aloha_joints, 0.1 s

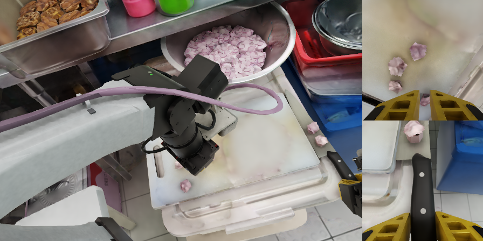R joints 5 90 24 15 -25 -27, 312 -135 14, 54 47 -70, 65 -76 0, 23. L joints -17 76 50 -55 1 8, 229 158 86, 14 -6 -99, -41 -91 0, 9. Camera 51 26 561, 43 35 -83, 41 -90 -17
[-0.293, 1.334, 0.879, -0.967, 0.015, 0.132, 0.10, 0.079, 1.568, 0.425, 0.269, -0.437, -0.472, 0.25]

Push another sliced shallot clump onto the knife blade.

[-0.253, 1.332, 0.851, -0.978, 0.019, 0.172, 0.11, 0.079, 1.568, 0.425, 0.269, -0.437, -0.472, 0.00]
